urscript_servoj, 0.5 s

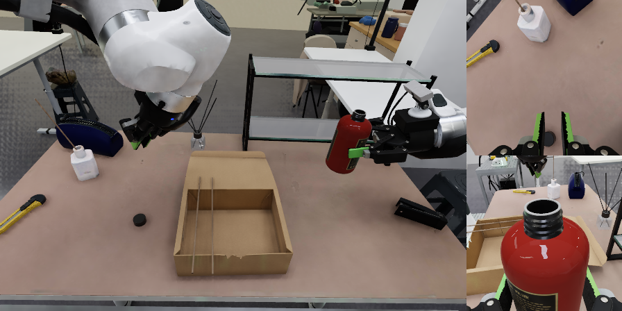R joints 49 -31 -57 -147 56 115 -120, 421 -261 221, 8 96 -26, 100 -8 0, 70. L joints -37 -10 -4 -124 34 101 -89, 430 220 200, 22 53 -82, 68 -68 -26, 20. Camera -54 20 554, 78 -3 -62, 0 -100 4
servoj([0.8516, -0.5484, -1.0009, -2.5706, 0.9797, 2.0119, -2.1009]) # right
rq_move(51) # right
servoj([-0.6462, -0.1747, -0.0634, -2.1723, 0.5875, 1.7695, -1.5569]) # left
rq_move(196) # left

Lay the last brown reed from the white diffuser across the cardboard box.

rq_move(169) # right
servoj([-0.5791, -0.1109, -0.1394, -2.2436, 1.0587, 1.6020, -2.0991]) # left
rq_move(198) # left
